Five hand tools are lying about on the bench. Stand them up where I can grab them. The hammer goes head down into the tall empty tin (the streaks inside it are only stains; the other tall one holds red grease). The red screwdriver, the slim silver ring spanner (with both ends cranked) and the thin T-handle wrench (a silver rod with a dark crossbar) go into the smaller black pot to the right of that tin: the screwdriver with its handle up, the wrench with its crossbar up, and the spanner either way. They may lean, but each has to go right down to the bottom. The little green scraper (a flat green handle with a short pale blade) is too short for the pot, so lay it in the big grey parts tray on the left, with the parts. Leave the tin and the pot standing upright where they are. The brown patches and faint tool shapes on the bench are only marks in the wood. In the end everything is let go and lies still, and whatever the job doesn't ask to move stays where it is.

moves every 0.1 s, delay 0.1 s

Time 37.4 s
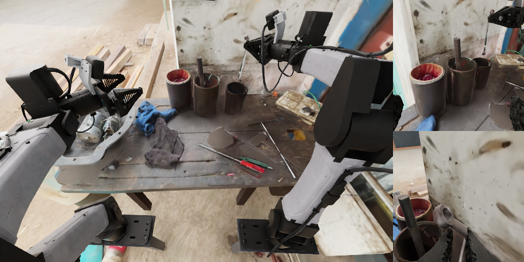C552 R541567396427515566567500574014 L454569347570510571571498430094

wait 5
R500516502498502497490
R500530504498502493490
R494544507497502490490
R489557509494502488490
R485567510492501489490
R483576510490501490490
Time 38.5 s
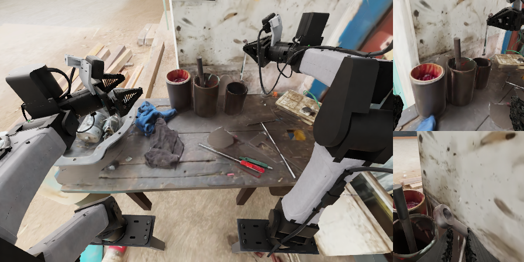C552 R539571397430521568567490573014 L454569347570510571571498430094

R487582510489501492490
R490582508488502493490
R492574507490501494490
R493566505492501495490
R493560504494500496490
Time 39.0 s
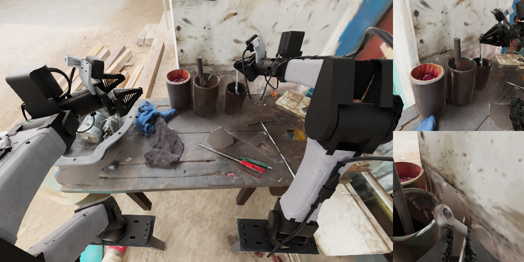C552 R536590399432532566567490574014 L454569347570510571571498430094

R493557503495500497490
R493554503495500498490
R494553501495500498490
R495544501495500499490
R495537500496500499490
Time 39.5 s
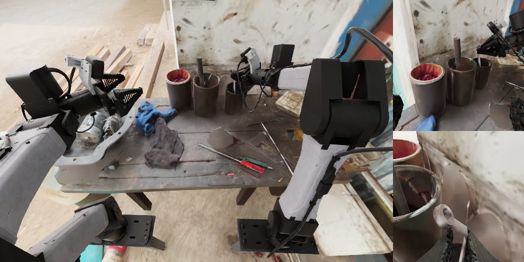C552 R535601400433536565567492574014 L454569347570510571571498430094

R495530500497499499490
R495529500497499500490
R494529499496499500540
R494530499496499500540
R495527499496500500531
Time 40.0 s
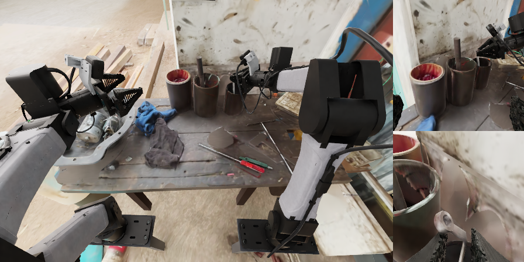C552 R534603400433536565567491574051 L454569347570510571571498430094

R497519499497500500500
R500509500
hold
hold
hold
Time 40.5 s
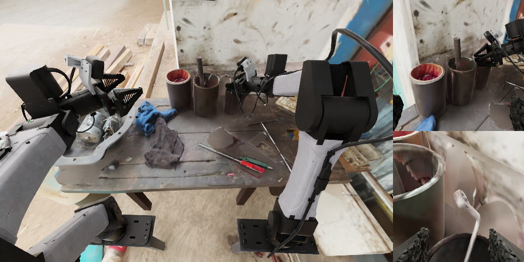C552 R533608400433537564566492574054 L454569347570510571571498430094

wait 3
R507498486497498500500
R512496473495496501500
R529490455488499499500
R545478442484503497500
R552472436477509492500
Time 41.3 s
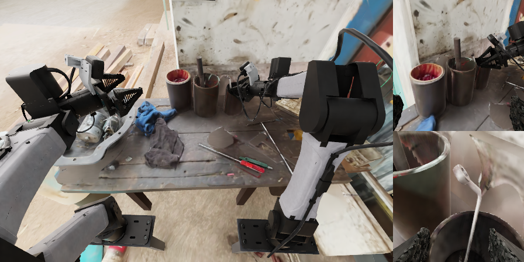C552 R541610392435545561568498574054 L454569347570510571571498430094

R548472434472512488500
R544481434464516483500
R545486435460519479500
R547497436458523477495
R550506435456525475495
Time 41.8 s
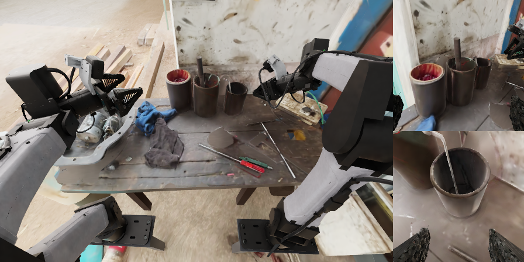C552 R561603374460576551583506556053 L454569347570510571571498430094

R546521440457527475500
R544531447459528476500
R533553457462525481500
R523566465465522485500
R510558471472515490500
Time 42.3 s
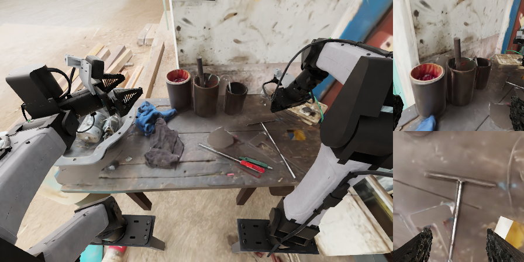C552 R575618361494598518596500528050 L454569347570510571571498430094

R502549472477510494500
R500525480486506496500
R500508487492504497500
R501499491496504498500
R500498492497503499500
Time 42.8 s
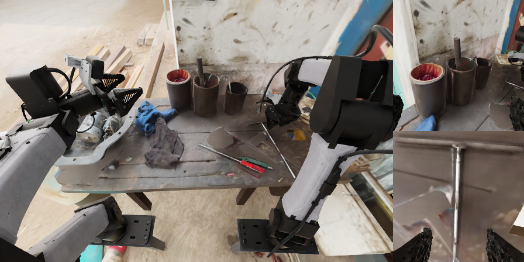C552 R576630356499600502597500523050 L454569347570510571571498430094

R499497492497503499500
R499498491496502500500
R499497492496502500500
R498497492497501500500
R498497493497501500500
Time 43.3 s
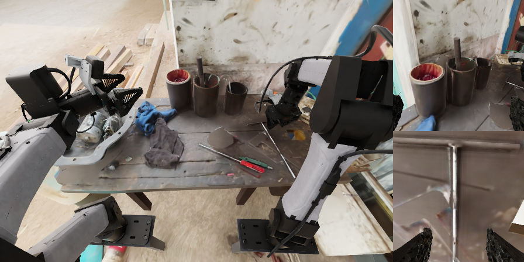C552 R576631355500600500598500520050 L454569347570510571571498430094

R498497495
R499497496
R500497499
R500497500
R501498501
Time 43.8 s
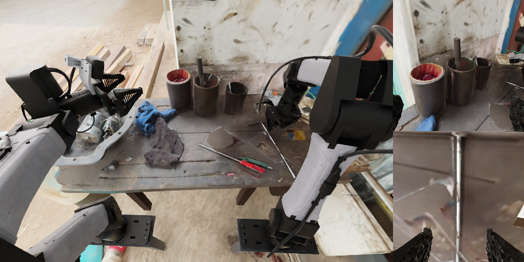C552 R575631353500600497598501520050 L454569347570510571571498430094

R501498502
R501498502
R501498502
R501498502
R501498502
R501498502
R501498502
R502510509504500499500
R503523517507500499500
R502534514505500499500
R500542507
R499540503499500501500
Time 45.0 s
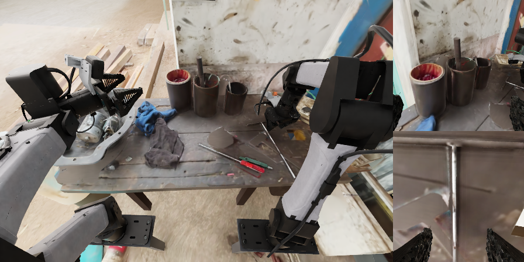C552 R576635356501600503598498520050 L454569347570510571571498430094

R498538500
R497530499497500501500
R497525496497500501500
R497521497497500501500
R497520497497500501500
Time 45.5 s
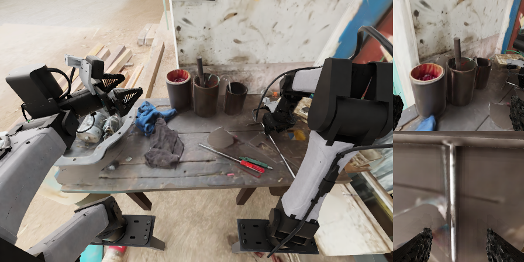C552 R576640355501600501598499520050 L454569347570510571571498430094

R497519497497500501500
R497519497497500501500
R497519497497500501500
R497516497497500501500
R498509499
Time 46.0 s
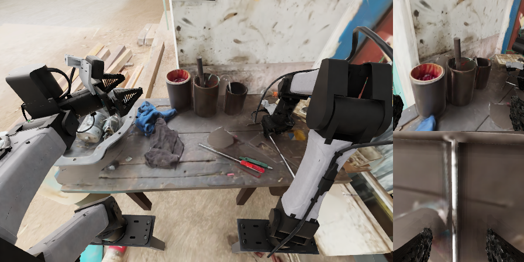C552 R575644354500600499598500520050 L454569347570510571571498430094

R499503500
R499503500
R499504499
R499503499
R499503499
R499503499
R499503499
R499504499
R499504499
R499503499
R499504499499500501460
R499504499499500501460
R499504499499500501469
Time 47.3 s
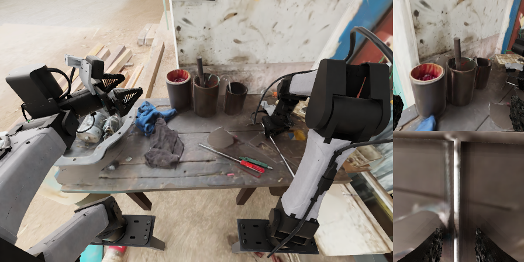C552 R575644355500600499598500520012 L454569347570510571571498430094

R501503499499500500488
R501503498
R501503498
R499491493496501501500
R496480488493501502496
R495456498499502501496
R494433507505504501496
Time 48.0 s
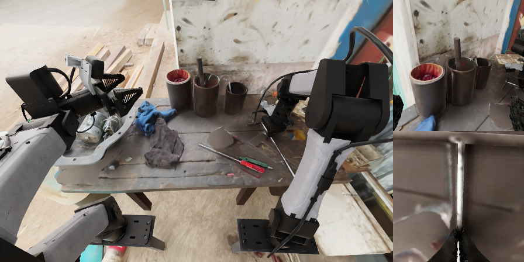C552 R575643354499600496598502520004 L454569347570510571571498430094

R493414522515505500496
R491399531523505500496
R489390536528506499496
R485390538530506500496
R482393539532506501496
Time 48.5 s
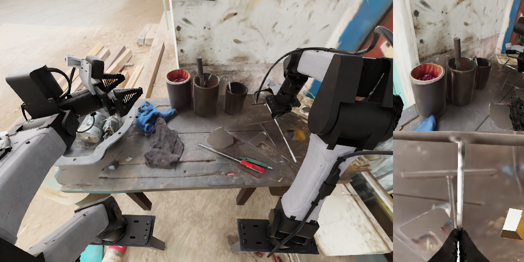C552 R574617367503598518599495513004 L454569347570510571571498430094

R480395538533506501496
R479392539537507501496
R479385541541508501496
R479376545548509500496
R479367549554510499496
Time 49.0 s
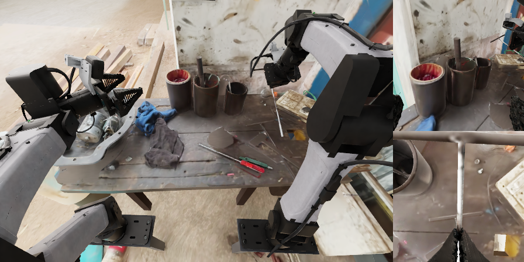C552 R566593381505588547600493503004 L454569347570510571571498430094

R478363546559511498496
R476359543563511498496
R475363534565512499496
R475371524565512501496
R477387515562512502496
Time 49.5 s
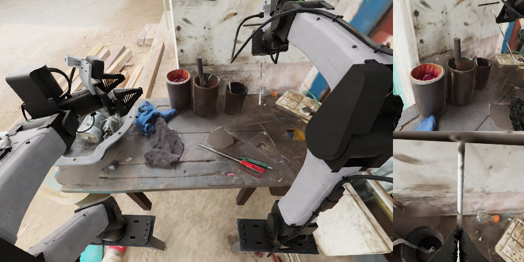C552 R553567398514552584599490490004 L454569347570510571571498430094

R478394508560511503496
R480416501552509504496
R481432495546507504496
R488448495535505504496
R494458498527503504496
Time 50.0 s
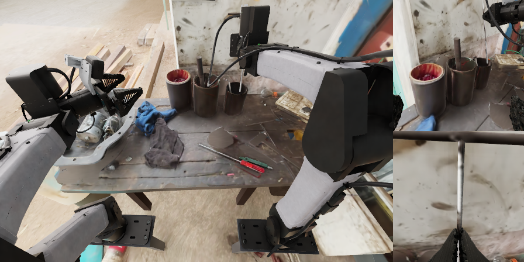C552 R540568403519521596598492482004 L454569347570510571571498430094

R500452499523503503496
R502453498519502503496
R502453496516502502496
R501453495515501502496
R501454495515501502496
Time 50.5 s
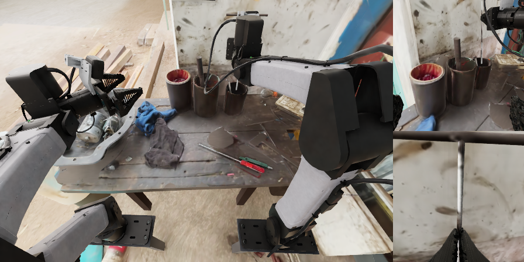C552 R540567404521515597598494480004 L454569347570510571571498430094

R501454495515501502496
R501456495514500502496
R501461495512500502496
R501467494509500501496
R501472494507500501496
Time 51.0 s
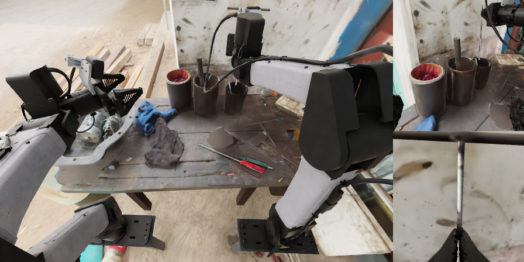C552 R540562404521507597598497479004 L454569347570510571571498430094

R501477495505500501496
R500485498503500500496
R500495500
R499503501
R499506501
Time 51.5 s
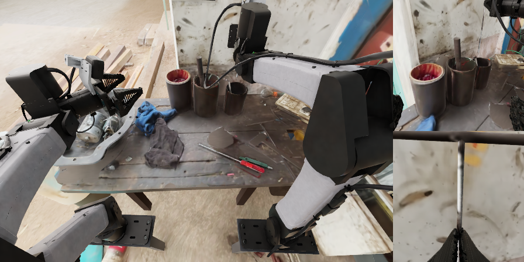C552 R540554402522501598598499478004 L454569347570510571571498430094

R499506501
R500506501
R500506501
R500506501
R500506501
R500506501
R500506501
R500513503500499504496
R501520505501498507496
R508537507500498510496
R514553510498498512496
R517562512497498512496
R517564513497499512496
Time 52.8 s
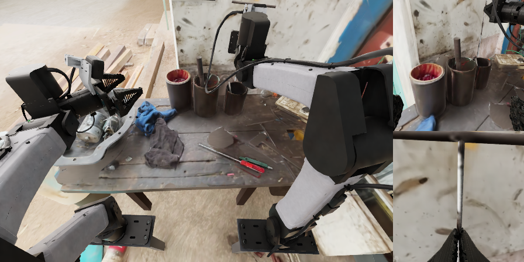C552 R544564403522504598597505478004 L454569347570510571571498430094

R512560511497498511496
R509554509499498510496
R507548507500498509496
R507545506500498508496
R506543504500498507496
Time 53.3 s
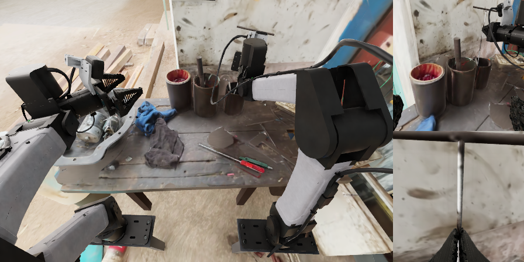C552 R548582406522511597597512477004 L454569347570510571571498430094

R505540503500498506496
R505540502500499505496
R504540502498499504496
R504532501499499504496
R504524501499499504496
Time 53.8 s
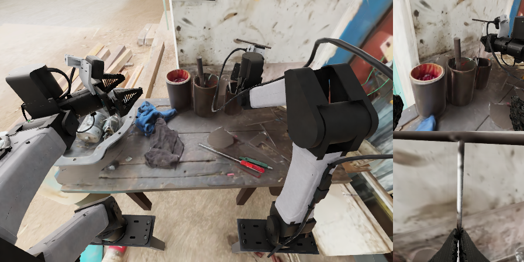C552 R548592406521513597597513477004 L454569347570510571571498430094

R504517500500499504496
R503515500500499503496
R503516500500499503540
R503517500500499503540
R503518500499500503528
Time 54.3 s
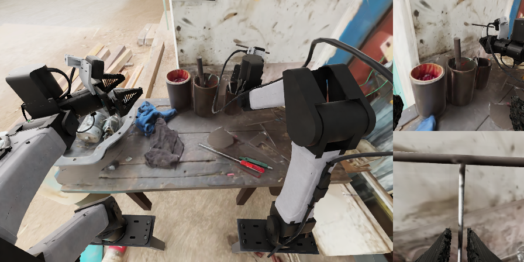C552 R549591406521510597596516478042 L454569347570510571571498430094

R502519499497500502500
R500514499497500501500
R499506499
hold
hold
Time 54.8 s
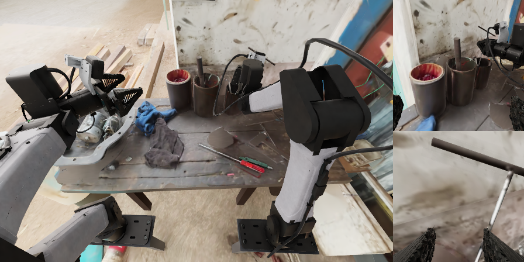C552 R550596406520512597596517478044 L454569347570510571571498430094

hold
R490496488500495499500 L508509507495500503500
R481490477501490498500 L516517515489501505500
R478480456503476496500 L535522523485506509491
R477457442509463494500 L550523526484511513491
R489443440514457494500 L561525521484514517489
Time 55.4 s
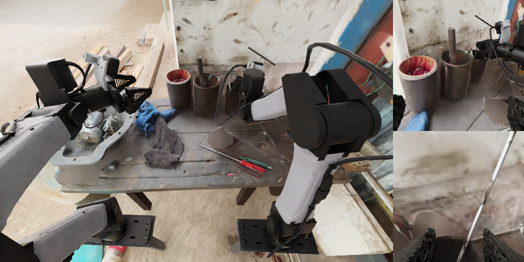C552 R545602394503520598599516494044 L465574352575523562565493424086

R505443447516457494500 L564529515485515520493
R512454450514458493500 L564533506487516522490
R512466448511458492500 L564536501488517523493
R520468445510460492500 L563538493490518524490
R528468442510462493500 L562538487492519524493
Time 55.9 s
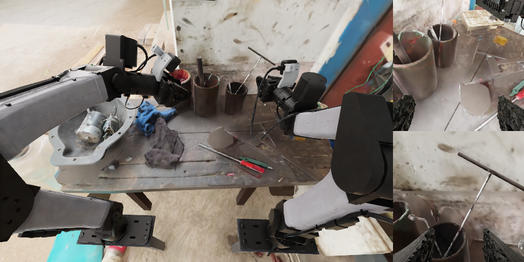C552 R561587376465506594593512534044 L496585355579551535544493410070

R540469444509470493500 L559538480494520525489
R548466449508477493500 L558538476495521525492
R543468463508485493500 L555540471497522525488
R537477474505491494500 L553541467497523525491
R517490486502493497500 L549543463498523525486
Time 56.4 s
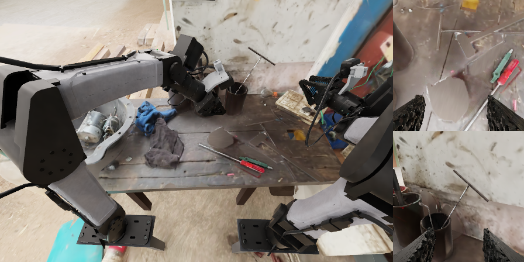C552 R586578358450501587587502549044 L524598345567573509515498401051

R504492494501494498500 L547543461499523525490
R498491498501496498500 L543546457501524525485
R499491500 L541547455501524524489
R501491501 L538550456502523523495
R501492501 L537552457502522522500
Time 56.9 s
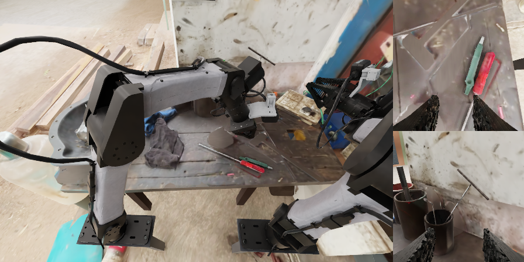C552 R586577357446501584584501554044 L547614328546589492482501402032

R501494501 L538555463502519518500
R500497500 L540557469502517514500
L527553481501511511500
R500498500 L514547491500507509500
R500497500 L500530496499503507500
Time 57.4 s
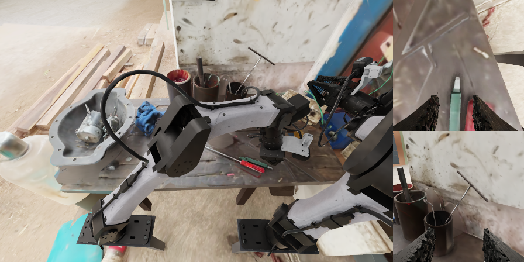C552 R587577357446501584584502554044 L565633316532594488462501408032

R499496500 L496515501499501505500
R499497499 L495507500499501503500
R499497499 L495506500499501503500
R499498499 L494508499498501504500
R500499500 L494508499498501504500
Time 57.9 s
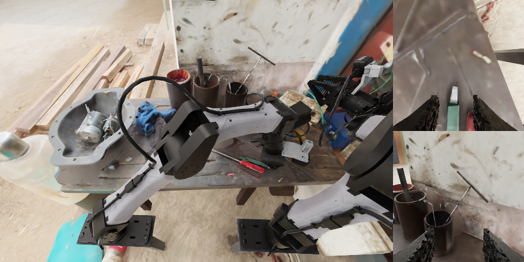C552 R587576357446501584584501554044 L565635316530595488461501408032

L495508499498501503500
L494508499498501503500
L496506499
L497504500
hold
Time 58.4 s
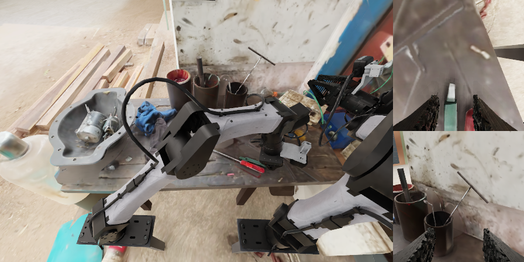C552 R587576357446501584584501554044 L564638316527595487460499408032

hold
L502497499
L502497499
L502498499
L501499499
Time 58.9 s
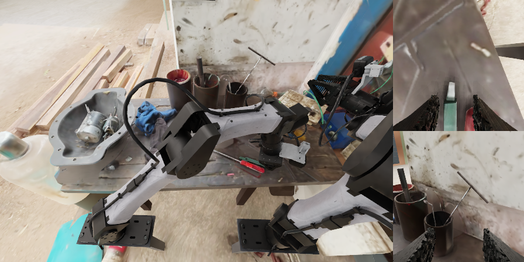C552 R587576357446501584584501554044 L564638316527595487460499408032

L501499499
L501499499
L501499499
hold
L499500506500499499493
L496501514501499498493
L497504514
L497508510
L499511503
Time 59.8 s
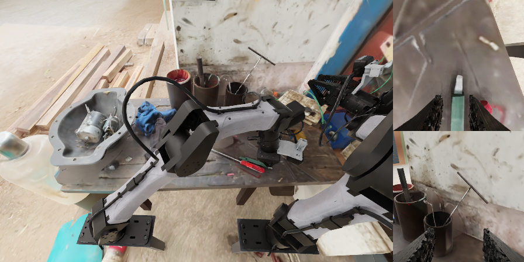C552 R587576357446501584584500554044 L562638320528595488462499407026

L501515498
L502514497
L503514497
L503514496
L503514495
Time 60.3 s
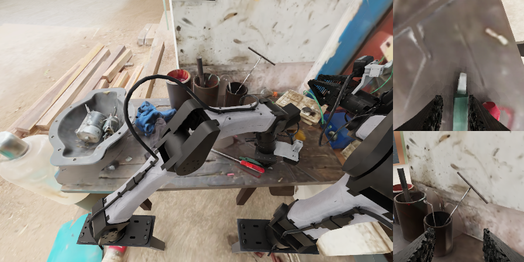C552 R587576357446501584584500554044 L562642320527595487462498408026

L502513496500501499500
L501512497
L501509497500501500500
L500509495
L500509495
